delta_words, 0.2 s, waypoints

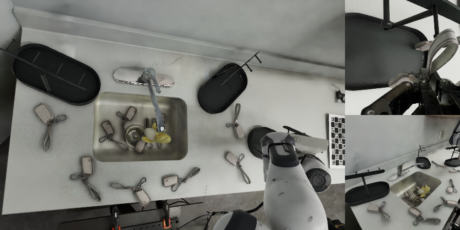R 828 705 -9, 65 73 20, 76 -61 -23, 9. Camera 1018, 35 92 17, 93 -36 0

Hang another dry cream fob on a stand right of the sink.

R right 7 down 5 away 4 tipright 1 close 9
